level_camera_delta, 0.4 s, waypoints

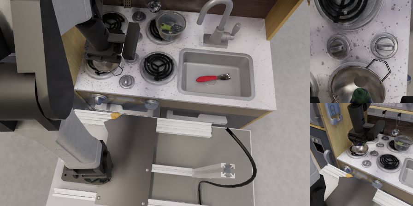R -173 540 361, 11 98 13, -17 15 -97, 32. Camera 703, 0 94 35, 100 0 0

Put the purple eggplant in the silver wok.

R497528511500500500493
